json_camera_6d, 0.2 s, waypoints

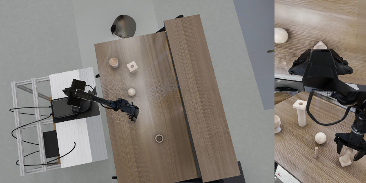R -28 110 1267, 1 18 98, 36 92 -17, 44. Camera 1323, -1 -18 -98
{"arm": {"position": [-0.028, 0.110, 1.267], "rotation": [0.933, -0.356, 0.056, 0.361, 0.917, -0.172], "gripper": 0.044}}

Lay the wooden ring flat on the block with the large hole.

{"arm": {"position": [-0.028, 0.110, 1.267], "rotation": [0.933, -0.356, 0.056, 0.361, 0.917, -0.172], "gripper": 0.051}}
